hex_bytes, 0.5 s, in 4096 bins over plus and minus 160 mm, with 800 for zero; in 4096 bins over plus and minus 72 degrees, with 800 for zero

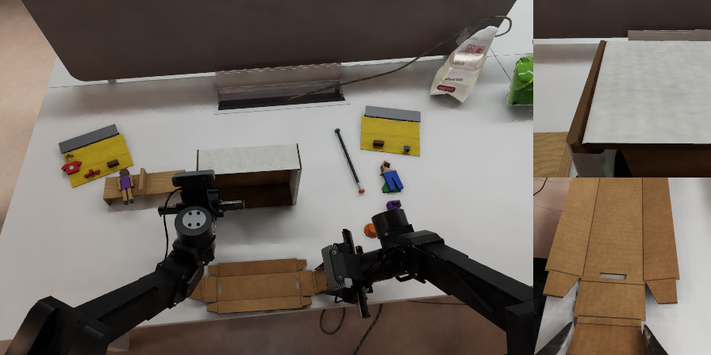R 113 724 177, -78 63 -6, -8 0 100, 45. L -141 645 370, -8 22 97, 100 1 8, 8. Camera 748, 0 86 51, 100 0 0

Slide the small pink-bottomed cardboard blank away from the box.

8037FF7FF8008008009E17A080781180980D7FFB3F
